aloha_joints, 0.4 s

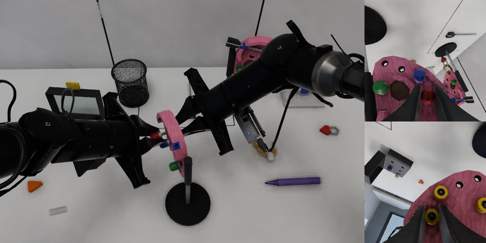R joints 23 116 -83 56 59 52, 349 9 163, -5 74 -67, -87 -36 -34, 16. L joints -29 88 -47 -63 14 -77, 326 58 167, 50 -55 -67, 87 36 34, 15. Camera 2 0 623, 62 0 -78, -1 -100 -1
[-0.507, 1.538, -0.824, -1.106, 0.248, -1.349, 0.15, 0.409, 2.023, -1.445, 0.975, 1.022, 0.913, 0.16]

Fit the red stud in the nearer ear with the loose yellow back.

[-0.508, 1.552, -0.837, -1.110, 0.251, -1.345, 0.00, 0.409, 2.023, -1.445, 0.975, 1.022, 0.913, 0.00]
